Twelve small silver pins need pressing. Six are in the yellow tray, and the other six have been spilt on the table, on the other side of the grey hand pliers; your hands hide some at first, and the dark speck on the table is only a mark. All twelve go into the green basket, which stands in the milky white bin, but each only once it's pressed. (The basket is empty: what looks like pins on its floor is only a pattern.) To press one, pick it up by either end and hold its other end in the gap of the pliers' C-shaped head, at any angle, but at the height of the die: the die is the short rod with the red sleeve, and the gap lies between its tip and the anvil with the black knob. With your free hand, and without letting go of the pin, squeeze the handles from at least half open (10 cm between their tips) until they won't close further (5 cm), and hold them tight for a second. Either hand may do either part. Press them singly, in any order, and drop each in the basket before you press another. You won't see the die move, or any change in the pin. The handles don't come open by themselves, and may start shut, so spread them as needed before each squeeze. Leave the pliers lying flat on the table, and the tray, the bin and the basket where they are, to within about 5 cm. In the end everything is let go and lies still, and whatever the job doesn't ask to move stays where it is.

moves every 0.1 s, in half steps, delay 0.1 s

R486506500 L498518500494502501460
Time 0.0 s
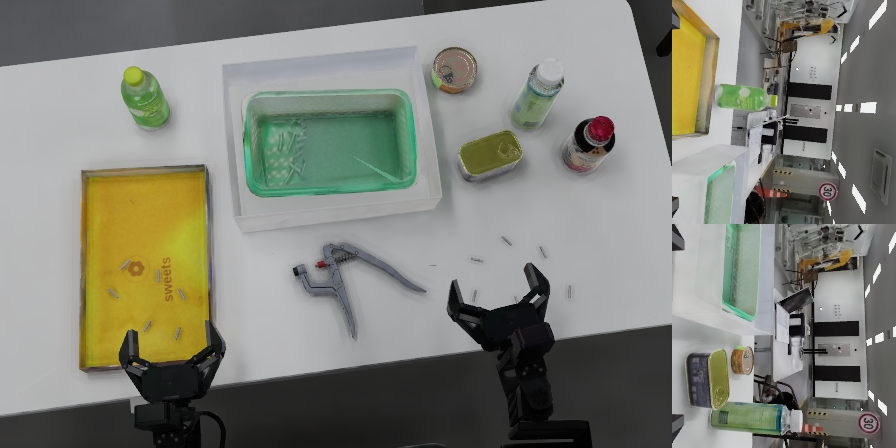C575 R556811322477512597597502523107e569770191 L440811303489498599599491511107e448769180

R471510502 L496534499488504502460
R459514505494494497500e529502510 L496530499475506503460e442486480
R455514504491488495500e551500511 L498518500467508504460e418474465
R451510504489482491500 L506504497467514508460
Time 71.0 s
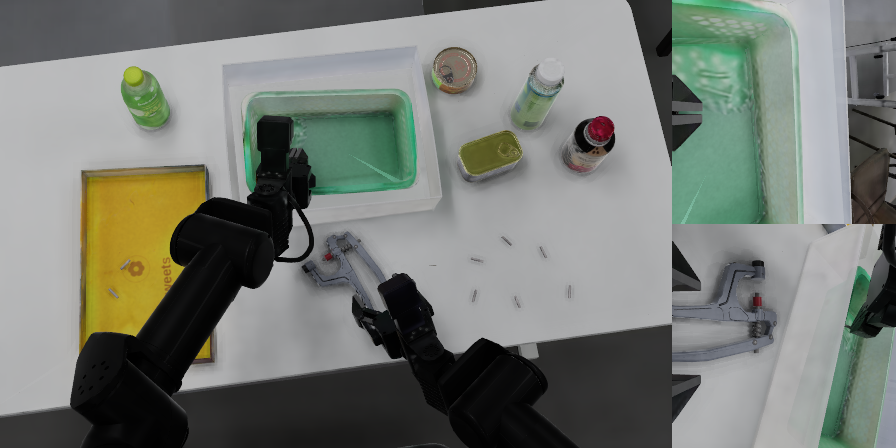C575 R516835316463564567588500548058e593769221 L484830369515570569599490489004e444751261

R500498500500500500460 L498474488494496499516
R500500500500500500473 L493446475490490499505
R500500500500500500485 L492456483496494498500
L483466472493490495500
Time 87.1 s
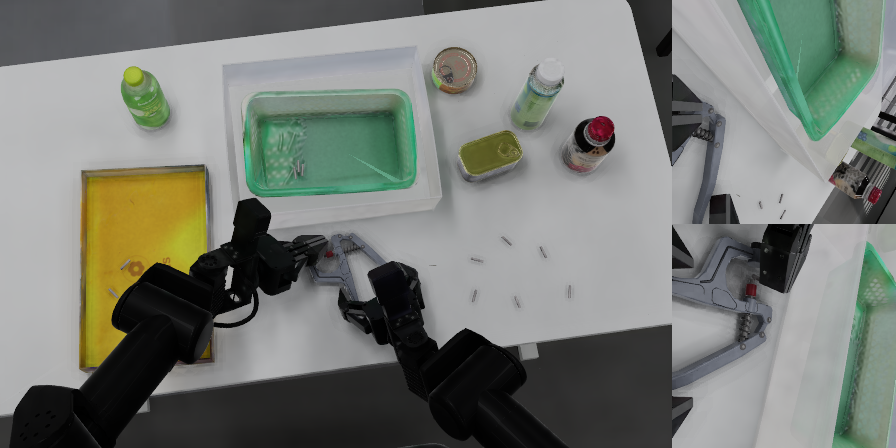C575 R513842322468564570591500542089e585771226 L495837334576550542562463431003e425758246

R503498494500498500488
R503498494500498500488
R501498494500498500488
R501498496500498500488
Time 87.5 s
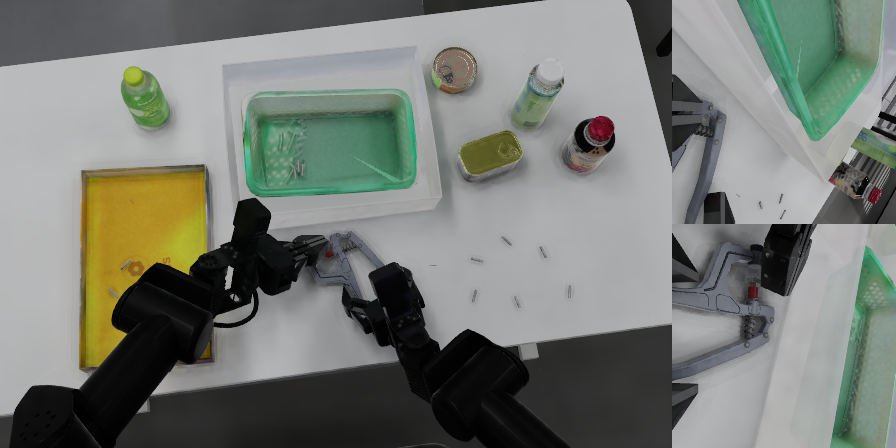C575 R514841321467564569590500543073e586771226 L495837334576550542562463431003e425758246

R501500494498500500488
R501500494498500500488
R502498496500498500488
R502500498500498500488
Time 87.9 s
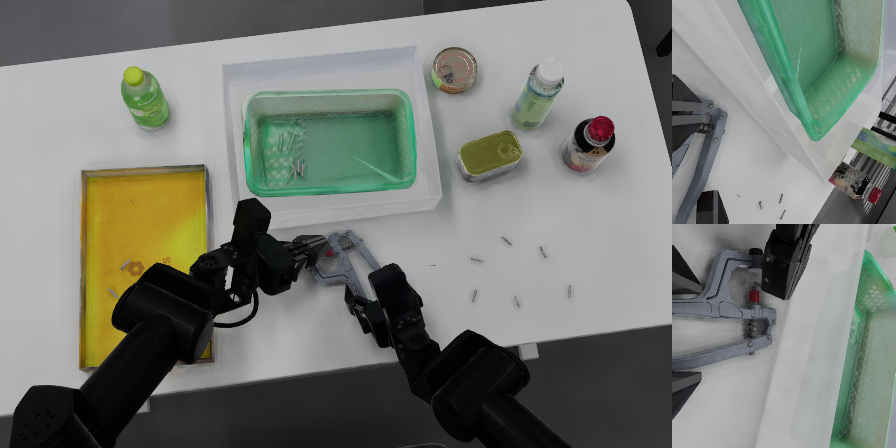C575 R513840321466564569590500544057e587771226 L495837334576550542562463431003e425758246

R502500498500500500488
R500500498500500500488
R500500498500500500494
R500500498500500500494
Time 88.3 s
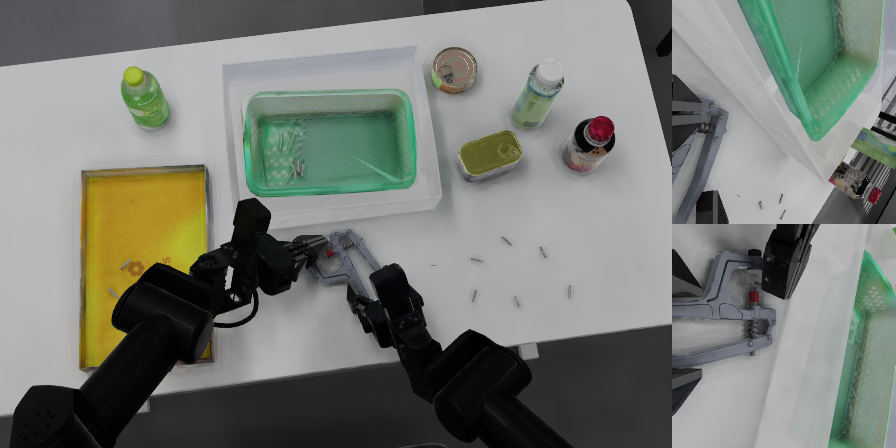C575 R514840321466564569590500544055e587771225 L495837334576550542562463431003e425758246

R500502498500500500494
R500500498500500500504
hold
R500500500500500500490 L498498498500500500490
R500502500 L497498494
L495500495
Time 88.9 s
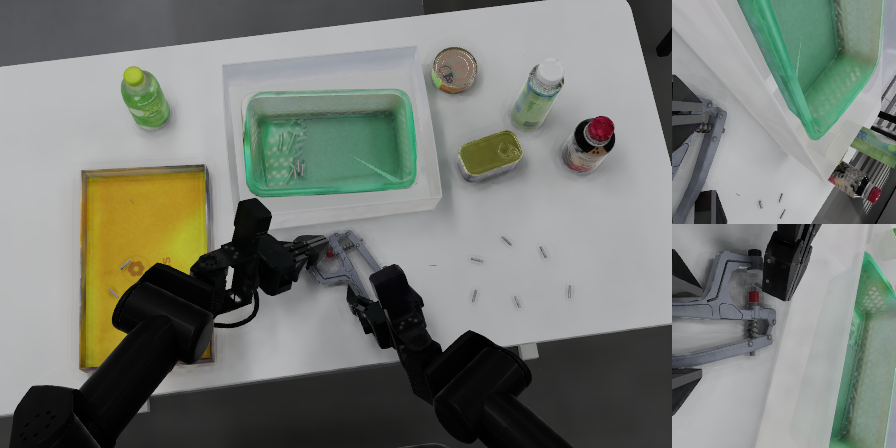C575 R513840320466564569590500544055e587771225 L495836333576550542562463431003e425758246

R502500500 L494502497
hold
hold
hold
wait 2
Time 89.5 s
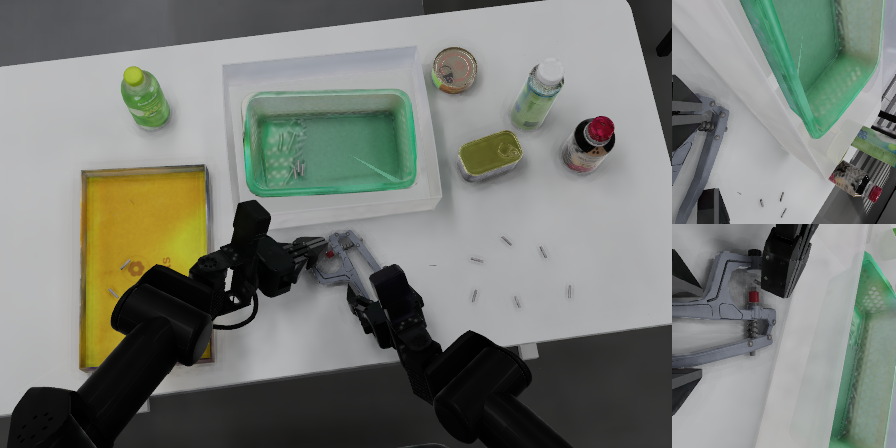C575 R514840320466564569590500544055e587771225 L495836333576550542562463431003e424758246

hold
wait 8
R500500500500500500514 L496470499500498500498
R500500500500500500509 L492442497500496502498
R508480483500500500506 L485414504501486508498
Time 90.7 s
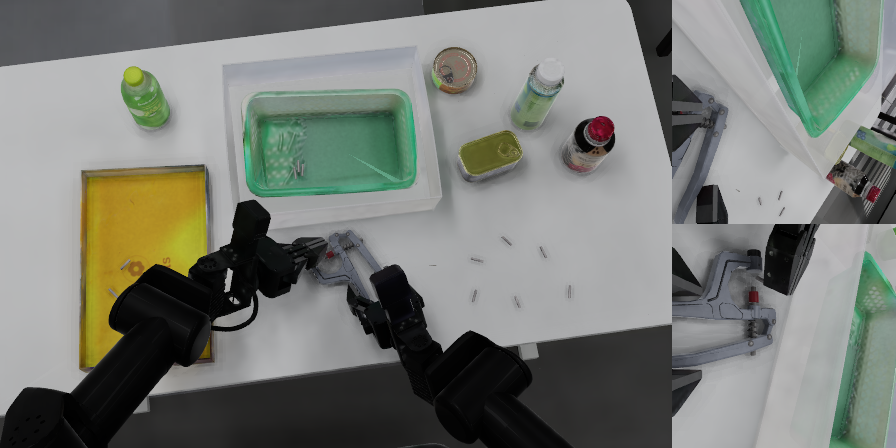C575 R514840320466564569590500544060e588770225 L495833332575551542563463432003e421756245

R516458466 L483402508500476514498
R511468473 L485410522500476512498
R501490490 L485430538501478510498
L486446543501482508498
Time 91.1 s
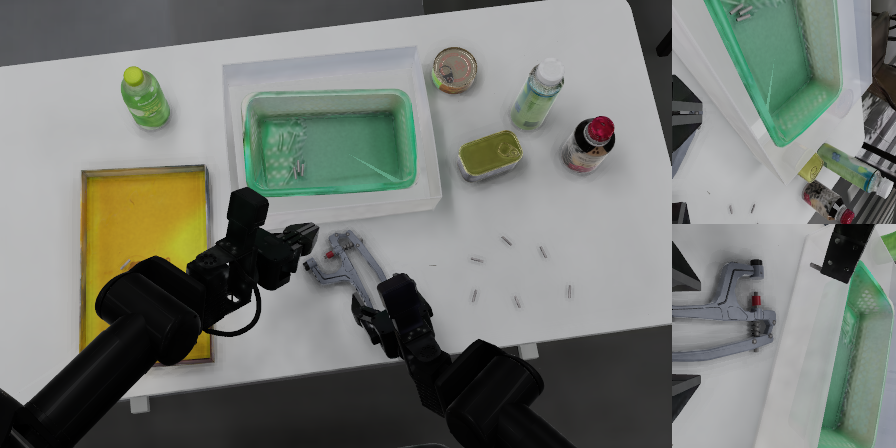C575 R516835316466564569590500544063e592769222 L491818335562558553577468444003e411751242

L487460557501484508498
L483476570499480510498
L489478573501480508498e538506531
L493488572501480508498e546508532
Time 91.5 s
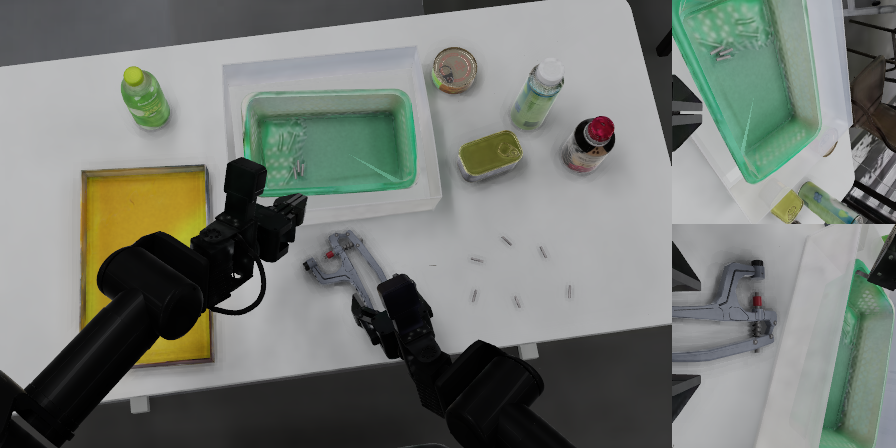C575 R516835316466564569590500544063e592769222 L487812346549563560586474456003e413750247

L493504572499478510498
L496506566499482510498
L500518563501482508498
L499534556501480510498
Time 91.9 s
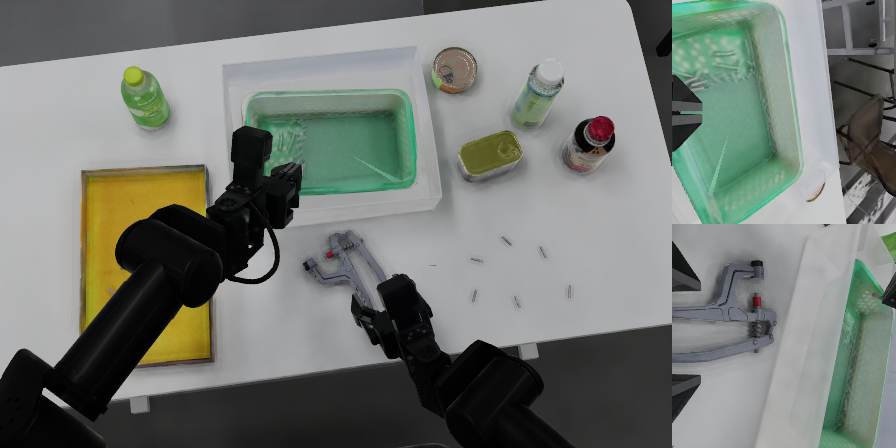C575 R516835316466564569590500544063e592769222 L484814359535567565593481470003e423751253

L504538545499482508498
L509518527499490504498
L508516519499492504498
L504522517499492504498
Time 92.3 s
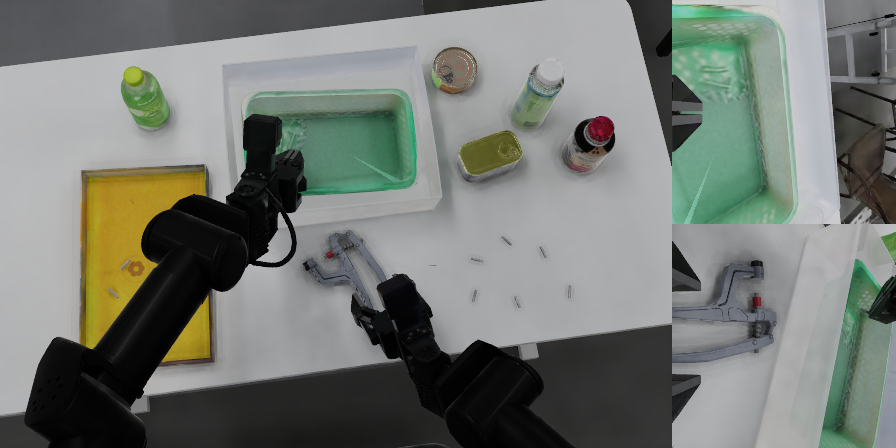C575 R516835316466564569590500544063e592769222 L484821366524570568597486480003e433752258

L506524513499492504498
L506518513502494502498
L507514511502496502498
L505510509500496502498
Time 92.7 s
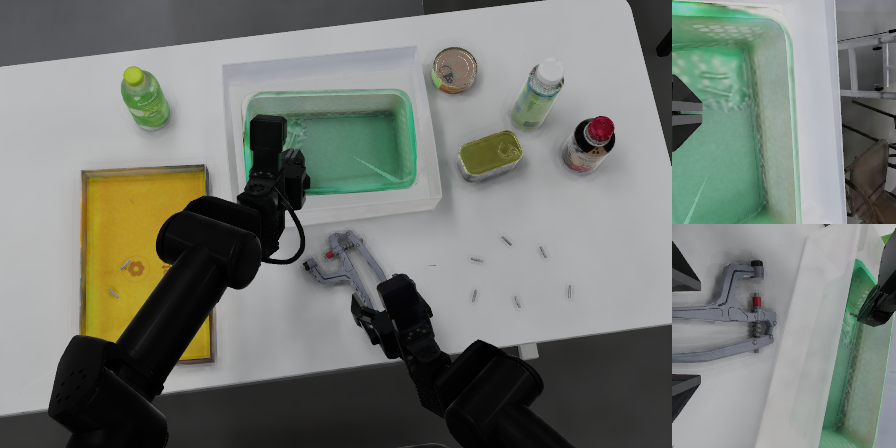C575 R516835316466564569590500544063e592769222 L484827367519571568598488485003e439752260

L507508509
L505506511502496502498
L505508509
L507506509502496500498
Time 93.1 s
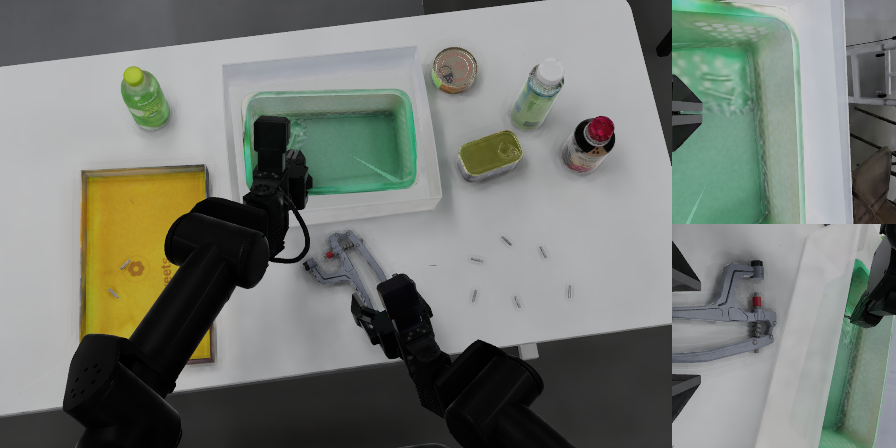C575 R516835316466564569590500544063e592769222 L484830368515571569599490488003e442752261

L505500507
L505496505e501492508
L503494504e497492508
L495494507
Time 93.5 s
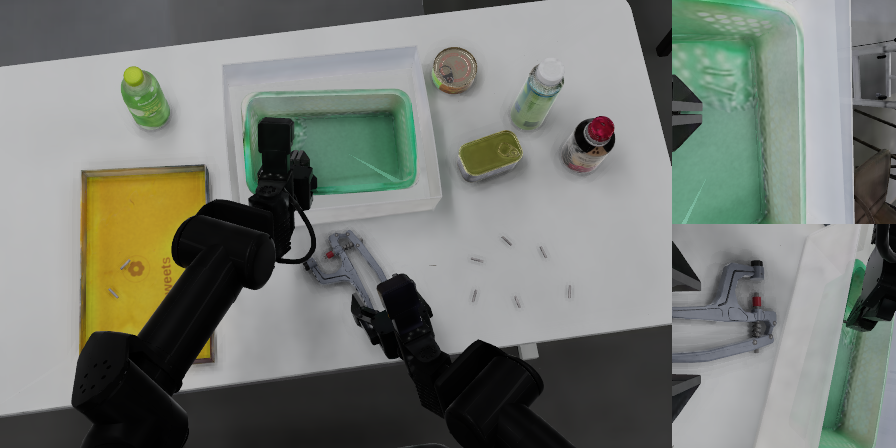C575 R516835316466564569590500544063e592769222 L485831368515571569599489490003e444751262

L495494507
L497494506
L502496502
hold
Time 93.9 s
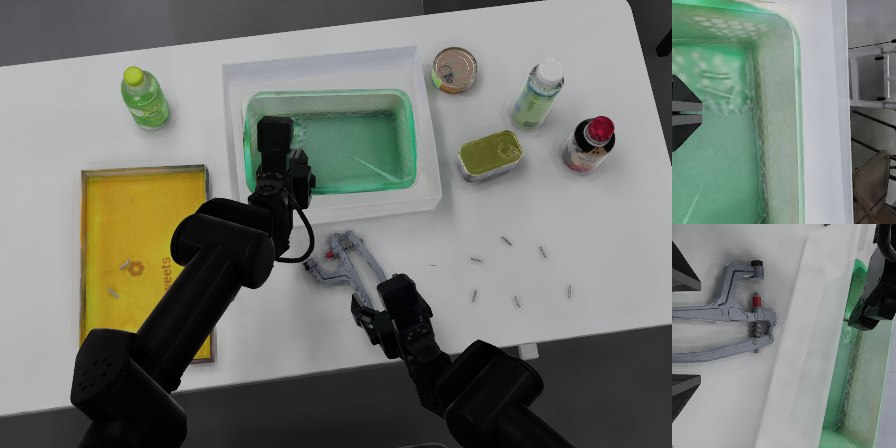C575 R516835316466564569590500544063e592769222 L484830369514571569599490490003e444751262

hold
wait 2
R500500500500500500460 L500498500500500500524
R500500500500500500460 L500500500500500500524
R500500500500500500460 L496474487496504503518
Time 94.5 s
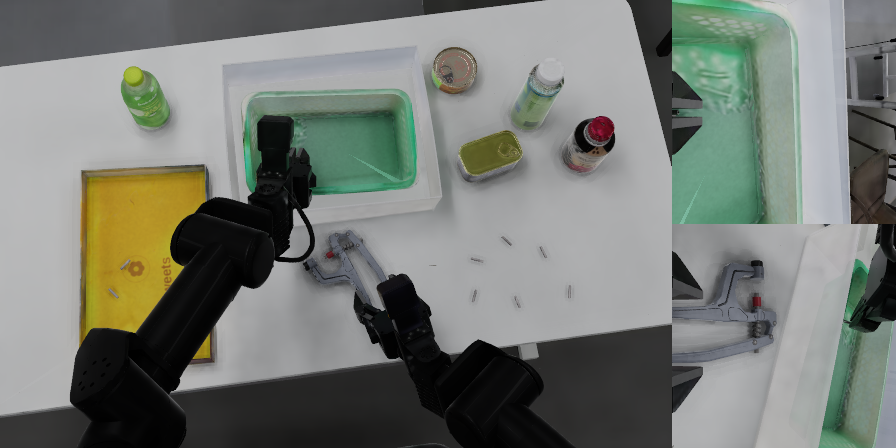C575 R516835316466564569590500544042e592769222 L485830369515570570599490490013e443751262

R500500500500500500474 L493448473493508505505
R500500500500500500485 L492452483498506502500
L481460475494508503500
L477460457487512506500
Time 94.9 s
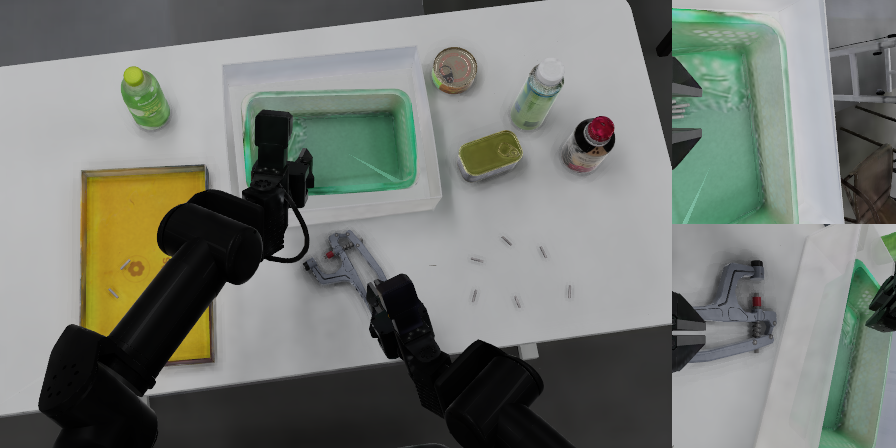C575 R516835316466564569590500544004e592769222 L484822365516573566599492485024e434749261

R500498500 L469448458489512509500
R500500500 L461458457489512509500
R500502500 L454474452489514509500
R500502498 L448482449489514509500
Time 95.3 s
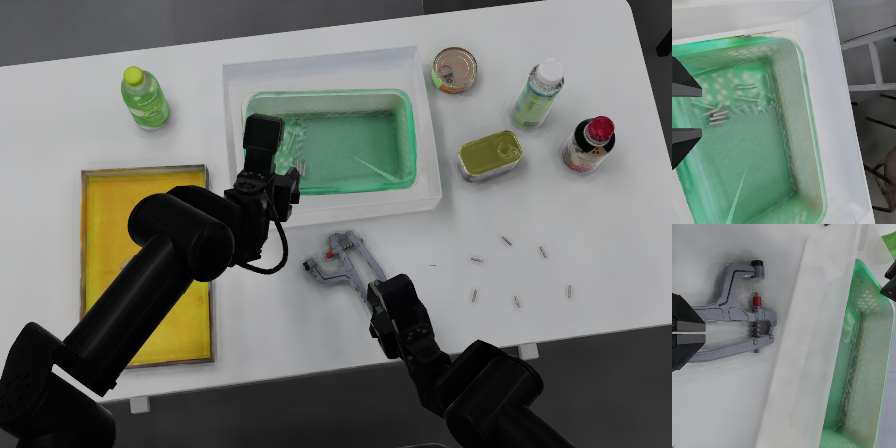C575 R516835316466564569590500544002e592769222 L478814355518580557597495477024e423746259

R500502498 L441490454489512509500
R500504498 L439498460489512509500
R500506498 L434504461489514509500
R500504498 L461502477493508505500
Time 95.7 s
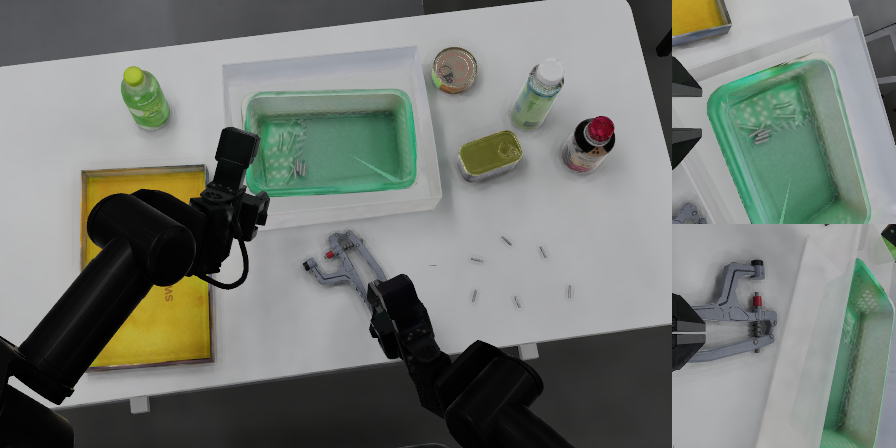C575 R516835316466564569590500544002e592769222 L467813345518586548595498467024e413742256

R500502498 L456506484493506505500
R500504498 L446512477489512507500
R500506498 L427516474487514510500
R500504498 L453508488493506507500
